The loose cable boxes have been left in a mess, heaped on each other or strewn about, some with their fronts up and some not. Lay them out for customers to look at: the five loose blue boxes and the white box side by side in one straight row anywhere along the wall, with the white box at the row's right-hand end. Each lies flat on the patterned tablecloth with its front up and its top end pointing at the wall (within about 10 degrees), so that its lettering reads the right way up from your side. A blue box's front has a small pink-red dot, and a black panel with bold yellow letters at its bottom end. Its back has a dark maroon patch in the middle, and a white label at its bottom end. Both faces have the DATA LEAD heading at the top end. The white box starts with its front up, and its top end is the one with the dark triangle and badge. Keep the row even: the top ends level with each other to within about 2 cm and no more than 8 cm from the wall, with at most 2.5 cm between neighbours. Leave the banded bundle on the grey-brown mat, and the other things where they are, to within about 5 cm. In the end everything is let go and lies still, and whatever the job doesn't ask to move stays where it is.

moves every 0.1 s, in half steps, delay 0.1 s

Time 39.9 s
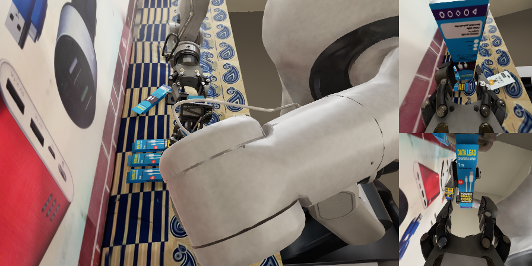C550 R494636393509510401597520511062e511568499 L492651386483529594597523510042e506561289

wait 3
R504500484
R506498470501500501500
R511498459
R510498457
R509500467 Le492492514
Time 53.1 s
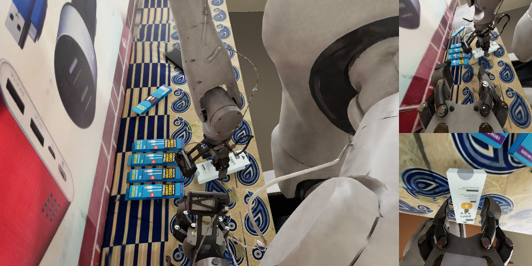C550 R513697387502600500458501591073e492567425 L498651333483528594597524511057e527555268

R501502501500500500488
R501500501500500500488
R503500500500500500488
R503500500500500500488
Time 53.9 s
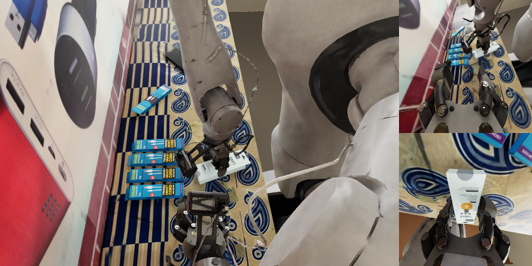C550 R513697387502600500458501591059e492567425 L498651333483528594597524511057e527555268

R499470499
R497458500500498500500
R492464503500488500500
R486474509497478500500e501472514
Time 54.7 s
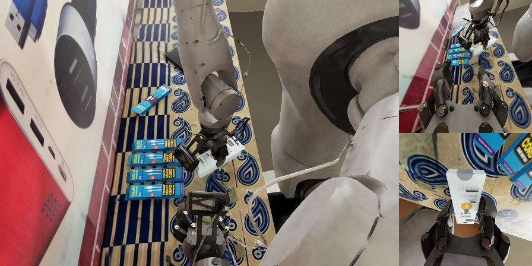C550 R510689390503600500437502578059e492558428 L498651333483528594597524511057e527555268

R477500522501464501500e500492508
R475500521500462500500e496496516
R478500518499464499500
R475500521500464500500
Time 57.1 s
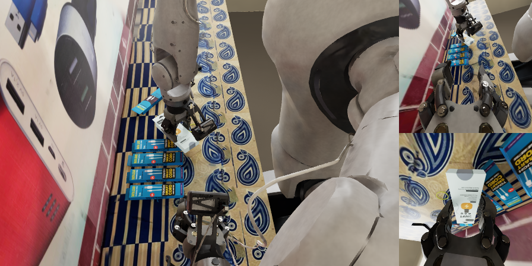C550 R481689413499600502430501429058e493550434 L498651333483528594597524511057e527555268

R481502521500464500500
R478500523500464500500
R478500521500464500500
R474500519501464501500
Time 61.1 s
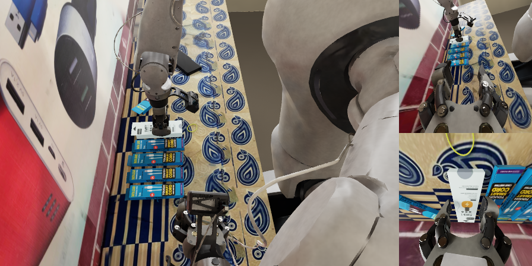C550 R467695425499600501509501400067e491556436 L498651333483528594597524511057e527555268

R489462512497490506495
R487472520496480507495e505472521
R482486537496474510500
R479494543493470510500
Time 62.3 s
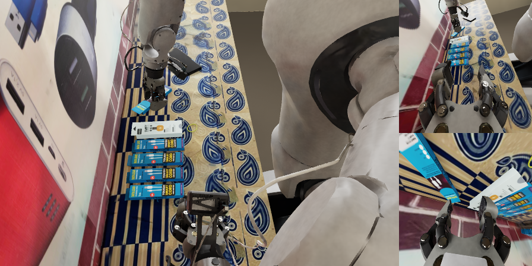C550 R457688444484597485564499423063e492551446 L498651333483528594597524511057e527555268

R490502532497482506500
R490500523496486504500
R491500522496486504500
R491500522499488504500
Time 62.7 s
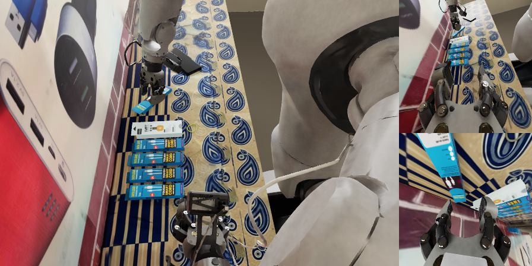C550 R455688449482596479575500433063e491553450 L498651333483528594597524511057e527555268

R492500517499490504500
R493500513499490504500
R498500511
R496500510499494501500
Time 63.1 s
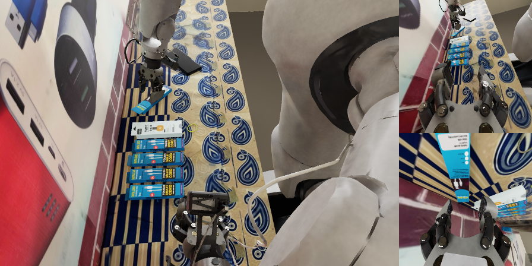C550 R453688452481595477579502439063e491554452 L498651333483528594597524511057e527555268

R495500512497492503500
R495500512499494501500
R499500507
hold
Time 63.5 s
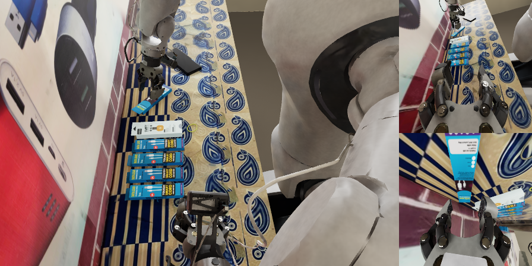C550 R453688454481595476582502443063e491555454 L498651333483528594597524511057e527555268

hold
hold
R500516500 L500500506501498496505
R499530501 L500500508504496490505
R501540501 L501498520506492479500
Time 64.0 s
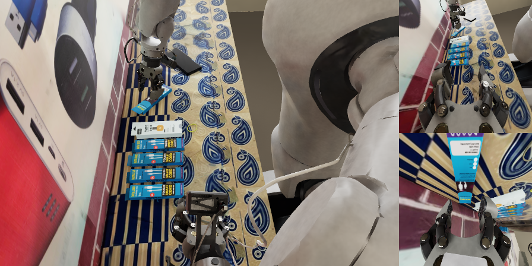C550 R452690455481595476582502443063e491556454 L497651333482528594597522512059e526555268

R500542500 L504498528509490470500
R500534497 L504498534512490467500
R500522497 L503500532511490464500
R497510497499502501494 L504500534511488464500
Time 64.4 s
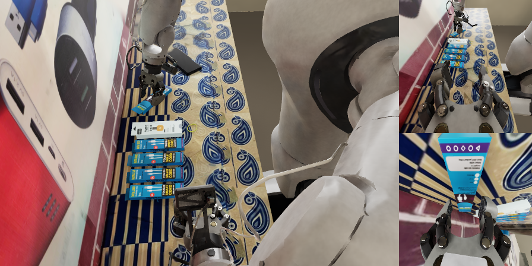C550 R453697455481595476582501443063e489562455 L498650338481526595598499520061e525556269

R497502497499502501494e502500513 L504500534512488467500e499514499
R499500499500500500488 L505500532511490464500e500516497
R499498499500500500488 L501498531513488466500
R497498497500500503488 L501498534512488467500
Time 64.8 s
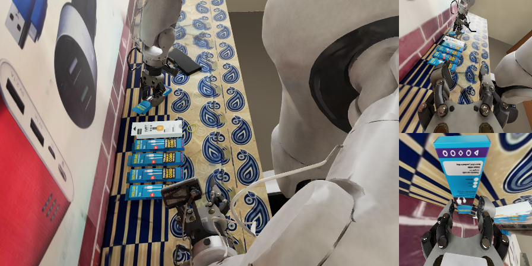C550 R453698455481595476582501442052e489563456 L498650344478524595592473528061e523558270

R497498497500500503488 L506500535511490464500
R498490496500500500488 L504500534511490464500
R497482497500500500488 L505502532510490466500
R496466496500500500494 L505500532511490464500
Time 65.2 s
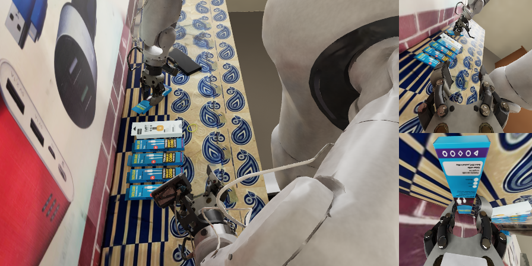C550 R453697455481595476582502442041e490562456 L498650351476522595579449532061e521560272

R498456496499500499494 L506498535513490466500
R502456486494506495494e512460514 L504500534512488467500e488510510
R508462477488512489504e512466519 L507500534511490464500e488510510
R513468463482518484500 L507500534511490464500
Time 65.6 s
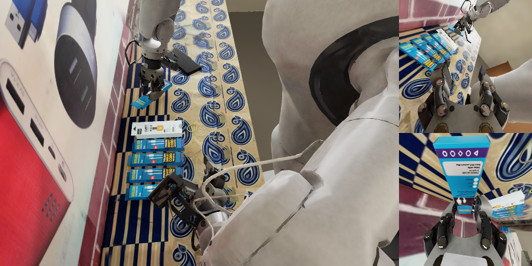C550 R454690453484595474580497440041e491556457 L498650357472520594561428533061e517562274

R516474460481520479500 L504500534511490464500
R517476458479520478500 L506500535511490464500
R516476460479522478500 L506500535510490466500
R516476460479522478500 L507500534511490464500
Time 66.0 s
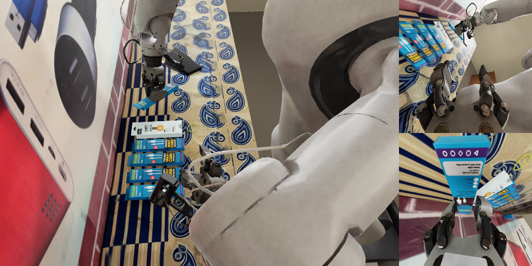C550 R458685446494592462568476431041e492554460 L498649363469520593537413531061e514563278

R517476458479520478500 L507500534511490464500e488510513
R517476458481520479500 L507500534510490466500e492510509
R515476457481522479500e510500536 L504496534513488466500
R518476457479522478500e513504548 L505498532513488466500
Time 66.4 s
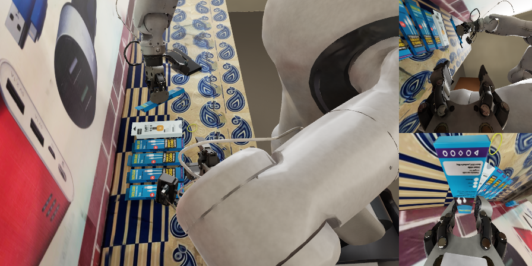C550 R463681438503587450551456426041e493554463 L498649369466521592511404526061e511564282

R517474456478522477500 L507500534511490464500
R518476457478522477500 L508500535511492464500e499512501
R518478457479522478500 L508500535510492466500e508518486
R523478458479520475500e516516550 L500496530513486466500
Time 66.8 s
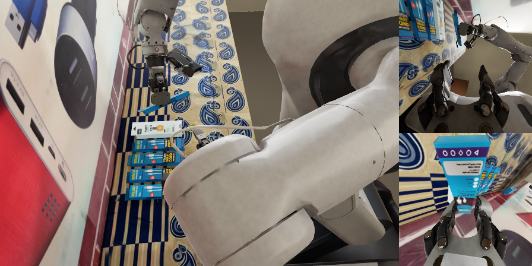C550 R466676430507577437530438427041e495555471 L499649376465523591484403518061e507565286

R524478457478520477500e519520556 L503496532513488466500
R520476455477524478500 L507498534513490466500e508522488
R524478457479522475500 L508498535512490467500e520530470
R524478457479520475500 L501496531513486466500
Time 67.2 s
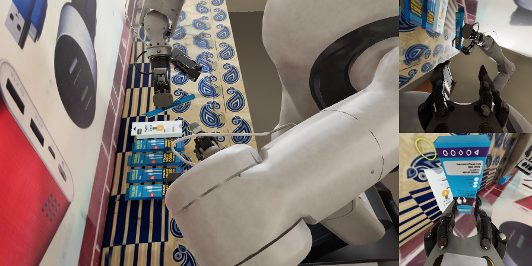C550 R471672421509566425508425435041e497558479 L498648382462525589459409508061e508568285

R523478458479522475500e517522538 L503496532513488466500
R524478459479522475500e518524539 L502498524509492476500e512522484
R523476458478522477500 L503496517505496486500e514518483
R524478457478522477500 L502498507504496493500
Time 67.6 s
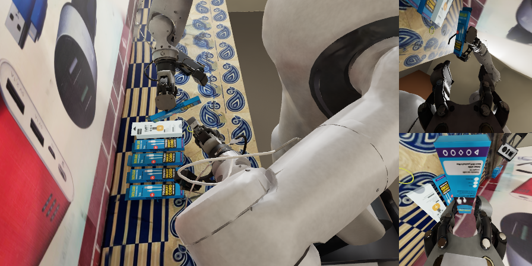C550 R475668413507553415485417447041e500562485 L498648387461527588442419499061e510573282

R524478457479520475500 L503498503
R525478458479520475500
R523478458479520475500
R525478461479520475500
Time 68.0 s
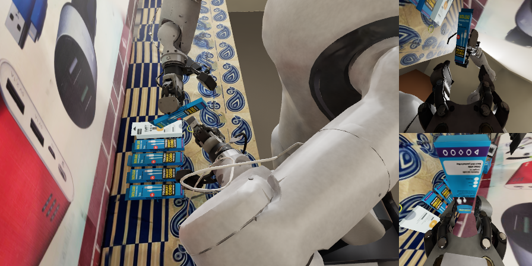C550 R479663405501539408463414463041e502566488 L498648387461526588440420497061e511574281

R523480464482518478500
R517486472487512485500
R512488478490510488500
R511488480491510489500
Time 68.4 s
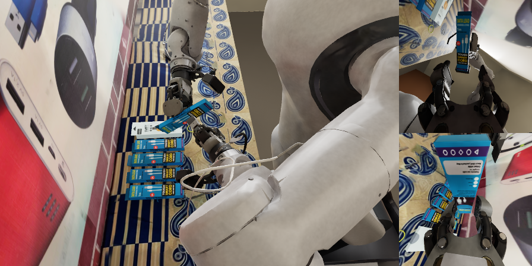C550 R483660399495529405449417478041e503570491 L498648387461526588440420497061e511574281

R511488480490508490500
R508490486491506492500
R507492487494506492500e494502492
R505494488496504496500e493498490
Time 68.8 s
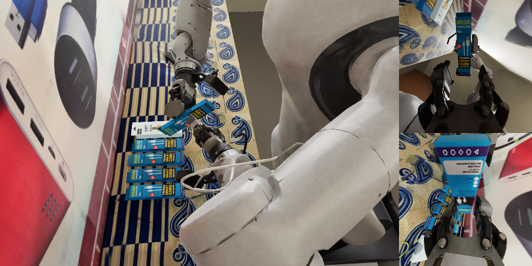C550 R484659396490524403442420486041e504573491 L499648387461526588440420497061e511574281

R510494490496502496500
R508494488494504495500
R507494487496504493500
R504494493
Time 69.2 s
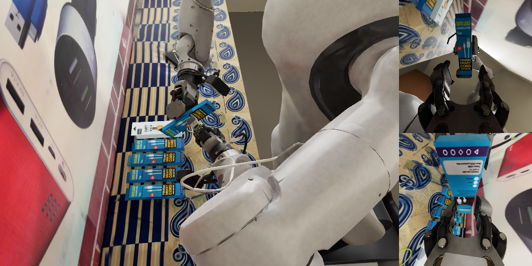C550 R485658395488522403439421490041e503573491 L499648388461526588440420497061e511574281

R501496496
hold
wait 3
L498504517
L497506533
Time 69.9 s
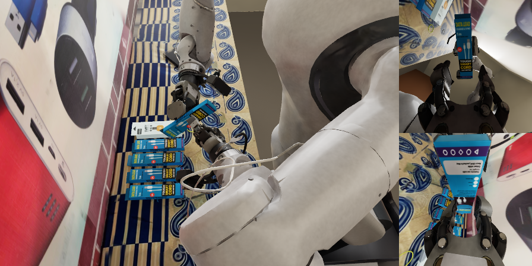C550 R486658394488521403438422491041e503573491 L499648388461526588440420497061e511574282

L495508544
L493506546500502500500
L496504534
L497504521
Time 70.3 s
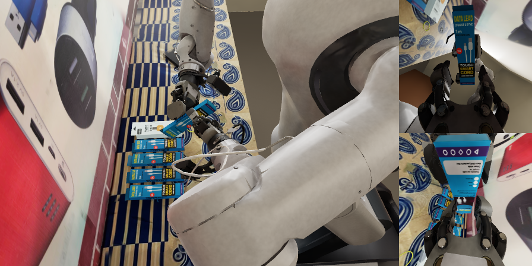C550 R486658394488521403438422491041e503573491 L498648396461526589440420497061e507577287

L497504509499500501494
L497502503499500501494
L499502499500500500488
L499502499499500499488
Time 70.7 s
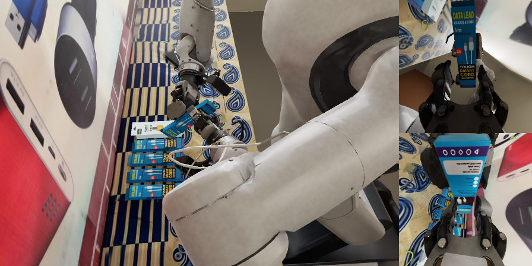C550 R486658394488521403438422491041e503573491 L498648398461525589440420497055e506578289

L499504499499500499488
L499504499497500500488
L499506499497500500488
L501506499497500500488
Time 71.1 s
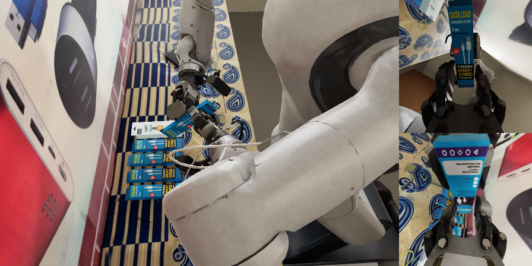C550 R486658394488522403438422490041e503573491 L497648398461525589440420496042e506577289

L501508499497500500488
L501508499499500499494
L501508499499500499494
R500498500499500501518 L501508499499500499494
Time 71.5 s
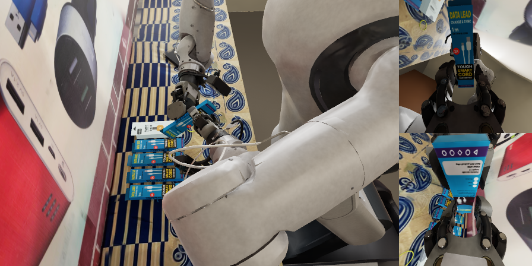C550 R486658394488522403438422490041e503573491 L497648398461525589440420496042e506577289

R500498500499500501518 L501508499499500499504
R500500500500500500513e494496492 L501508499
R503506503e496496493 L501504499
R503508503 L501504499
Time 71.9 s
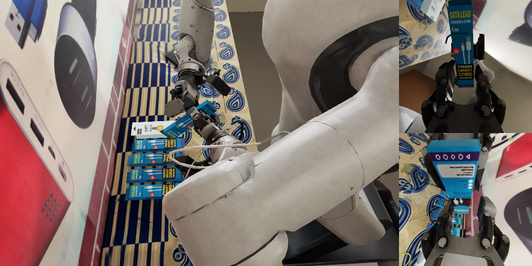C550 R485657393488520403439421492058e503573490 L497648398461525589440420496042e506578289

R502508504 L501504499
R502508504
R500508511 L500504494
R499506518 L500504492
R497506533 L499502483
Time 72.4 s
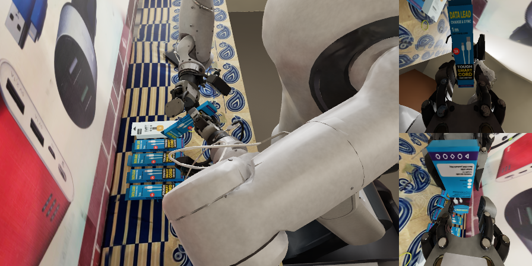C550 R486657394488520403439422491058e503573490 L498649397461526589440420497042e506577289

R495506544 L499500475496500502500
R494506541 L495508470487504505500
R497506530 L490516469480508506500
R499504516 L482522467472510510500
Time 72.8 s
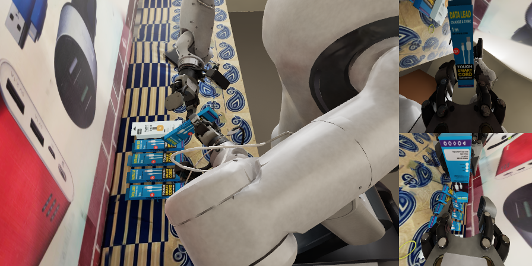C550 R485657400488520403439422491058e505572493 L498651393463530588441419503042e507574287

R500506508 L479526467466512510500
R500504506 L478526468465512511500
R500504506 L478526468465512511500
R500506506 L480526468465514511500
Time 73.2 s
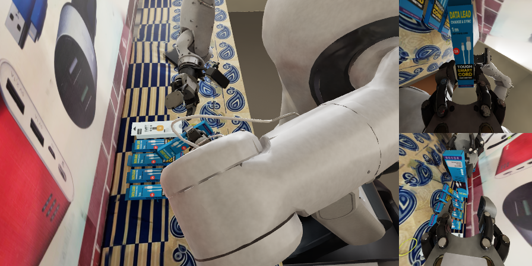C550 R485657401488520403439422491058e506572494 L495657386468549581447420527042e506564289

R502506504 L479526467465514511500
R502506504 L476526467465514511500e487452540
R502504504 L475526468465514511500e489456544
R502504504 L476528467464514513500
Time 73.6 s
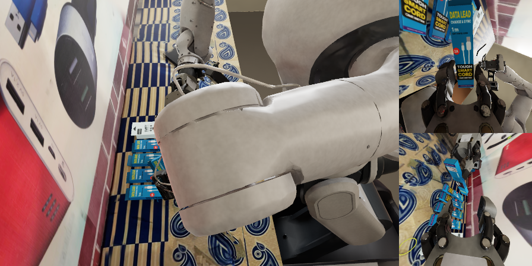C550 R485657401488520403439421491058e506572494 L492663380472566570456427552042e504555295

R502506504 L476528467464512513500
R500506503 L476528467465514511500
R500504503 L475526468465514511500
R502504504 L473528467464512513500
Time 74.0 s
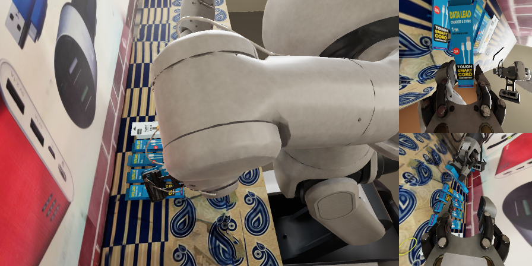C550 R485657402488520403439421491058e506572494 L488670373473580554467440573042e502549304

R503504503 L478526468465514511500
R502504504e494498495 L478528468465514511500e493494540
R502504504 L473528467466514513500e492500541
R501504501 L476526473468514511500
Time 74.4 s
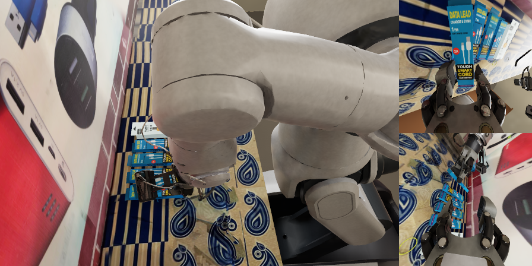C550 R485657402488520403439422491058e505572493 L484677365471589534479459589042e500547313

R501504501 L481528471465514511500
R500504503 L481528471465512511500
R500504503 L483526474471512508500
R500504503 L487518482479508505500
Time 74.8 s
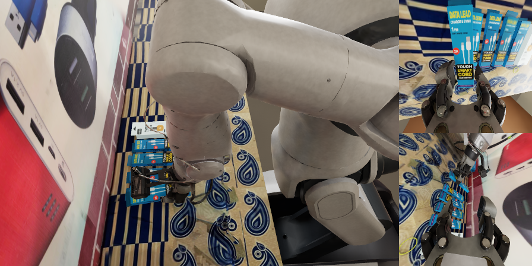C550 R485657402488520403439422491058e505571493 L481683359467593515490481598042e499548323

R500504503 L488514483482506505500
R500504503 L490514488485506505500
R501504501 L491512489487506505500e496514513
L491510489487504505500e496514507
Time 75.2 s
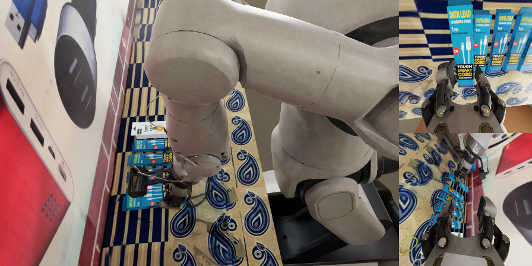C550 R485657402488521403439422491058e505571493 L479686355464593504496494600042e498550329

L494508492490504505500
L496506499494504503500
L496506496493502502500
L491508492492502503500
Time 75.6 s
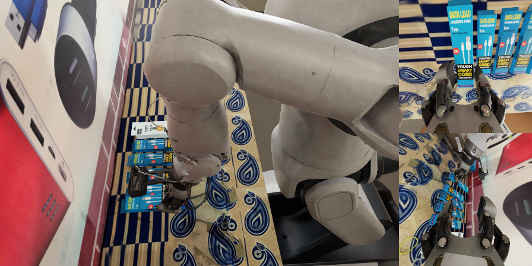C550 R485657402488521403439422491058e505571493 L478687354463593499498500600042e498552331

L493506493492504503500
L496504496
Le498504493
Le498504490
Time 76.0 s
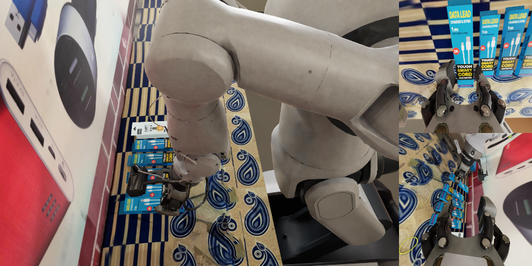C550 R485658402488521403438422491058e505571493 L477688352461592496500504600042e498553333

hold
L497498503
L497498503
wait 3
L500512503
L504526504
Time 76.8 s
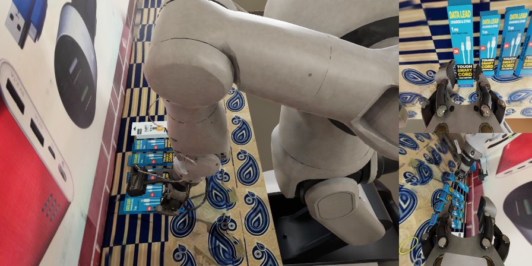C550 R485658402488521403438422491058e505571493 L477689353461592496500504600042e497554332

L507536504
L507538501
L503528500
L503518500
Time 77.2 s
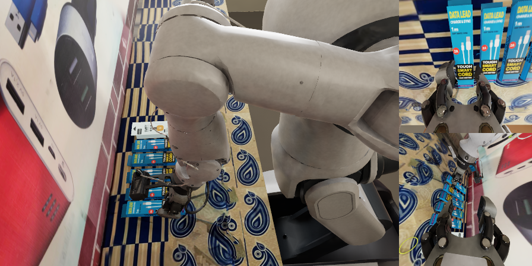C550 R485658402488521403438422491058e505571493 L478695353461592496500504600042e496560333

L500510500500500500514
L500504500500500500507
hold
hold
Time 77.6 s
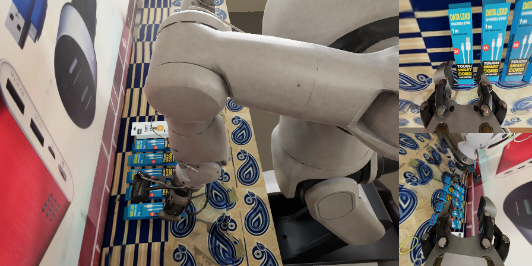C550 R485658402488521403438422491058e505571493 L478696353461592496499504600050e496561333

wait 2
L500494500
L500486500
L501468499
L501454499e505460480
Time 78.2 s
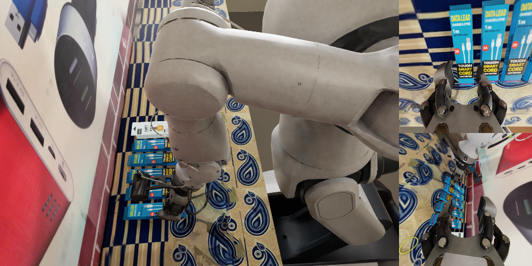C550 R485658402488521403438422491058e505571493 L478695353461592496500504600049e497559332

L509446484500500500509e507450469
L517444472501500499509
L527444457500500500506
L531442447
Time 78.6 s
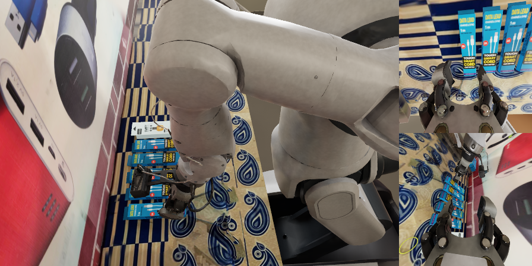C550 R485658402488521403438422491058e505571493 L481685349461592496500504600056e498550328

L535444442
L532444442
L524458457
L516472471e517472470
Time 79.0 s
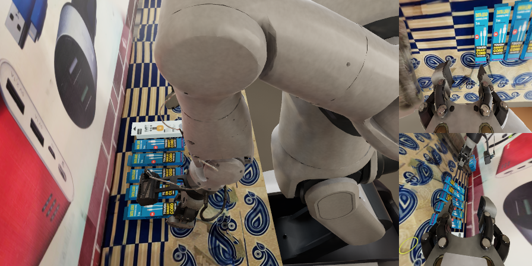C550 R485658402488521403438422491058e505571493 L487674339461592496500504600057e502539321

L507486487e509488478
L503494494
hold
hold
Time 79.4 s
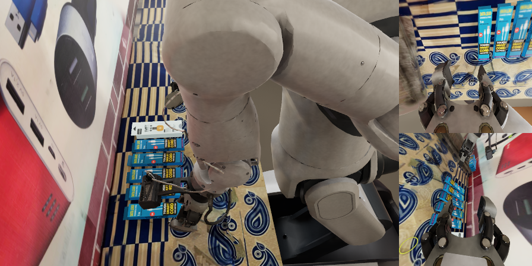C550 R485658402488521403438422491058e505571493 L489672336461592496500504600057e504536318

hold
hold
hold
hold
